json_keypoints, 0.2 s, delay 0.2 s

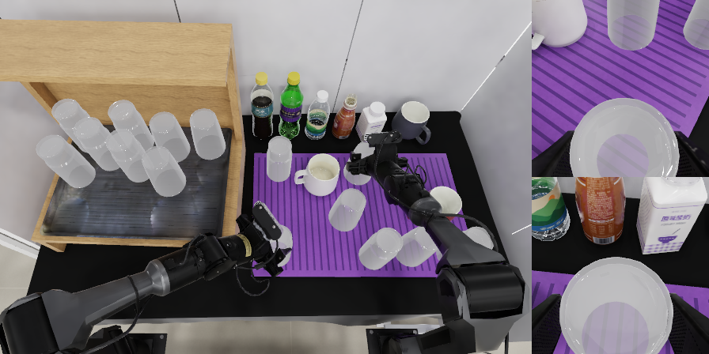R 456 -268 110, 76 6 -65, 8 -100 0, 66. L 225 -29 130, 36 -58 -74, -85 -53 1, 60. Camera -1 -5 865, 46 0 -89, -1 -100 -1
{"right": {"points": [364.3, -275.5, 187.1, 452.1, -224.8, 109.7, 459.1, -310.7, 109.4]}, "left": {"points": [182.1, 40.5, 218.4, 191.1, -49.8, 130.3, 258.5, -7.3, 129.7]}}

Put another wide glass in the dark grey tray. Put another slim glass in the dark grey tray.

{"right": {"points": [349.0, -274.9, 255.4, 437.8, -244.2, 177.4, 441.7, -289.5, 177.3]}, "left": {"points": [185.2, 56.4, 287.4, 213.6, -21.4, 198.4, 245.8, 0.0, 198.3]}}
